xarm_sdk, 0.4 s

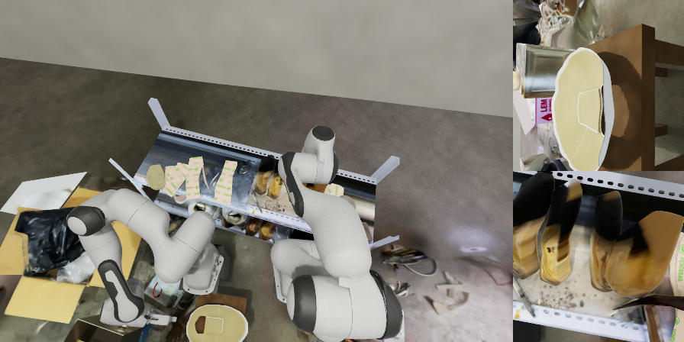R 336 -206 663, 2 -1 -100, 1 -100 1, 77. L -257 324 275, -6 -83 -56, 2 56 -83, 59. Camera -127 -27 1527, 46 3 -89, 9 -100 2
right.set_servo_cartesian([336.0, -206.5, 663.3, 179.3, -1.4, 0.8])
right.set_gripper_position(844)
left.set_servo_cartesian([-257.0, 324.4, 275.1, -124.1, -0.7, 176.6])
left.set_gripper_position(644)

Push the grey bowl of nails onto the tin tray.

left.set_servo_cartesian([-245.4, 369.7, 382.4, -129.7, 0.0, 176.5])
left.set_gripper_position(657)
